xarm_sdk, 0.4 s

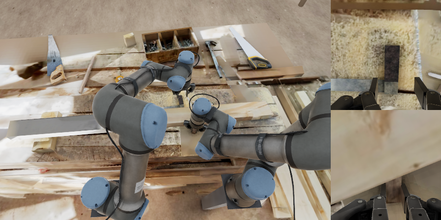R 328 -132 20, 8 -3 -100, -32 -95 0, 21. L 539 -79 75, 0 0 -100, 11 -99 0, 51. Camera -110 44 996, 51 -1 -86, -5 -100 -1
right.set_servo_cartesian([328.5, -132.5, 20.3, -179.9, -5.0, -18.6])
right.set_gripper_position(207)
left.set_servo_cartesian([538.7, -78.9, 74.9, -179.8, 0.1, 6.2])
left.set_gripper_position(498)

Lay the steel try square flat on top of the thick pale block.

right.set_servo_cartesian([281.1, -112.7, 20.7, -180.0, -4.7, -20.8])
right.set_gripper_position(1)
left.set_servo_cartesian([535.0, -74.9, 27.1, -179.9, 0.1, 4.6])
left.set_gripper_position(501)
